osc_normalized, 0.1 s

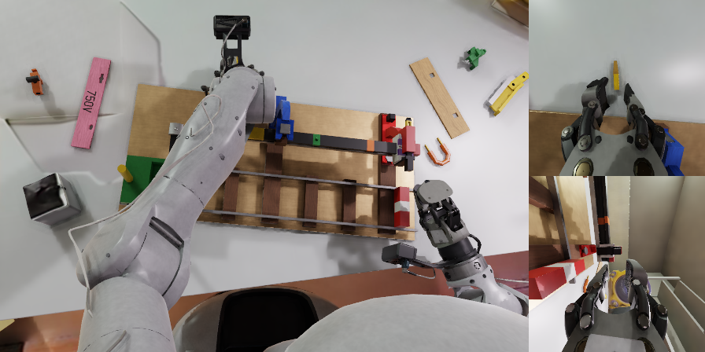R 314 -214 118, 92 38 -2, 3 -3 100, 29. L 590 120 21, 62 -4 -79, 2 -100 7, 26. Camera 155 195 868, 23 -14 -96, -3 -99 14

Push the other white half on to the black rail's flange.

[0.000, 0.000, 0.000, 0.000, 0.000, 0.000, 0.52, 0.005, -0.001, -0.003, 0.000, 0.000, 0.000, 0.65]
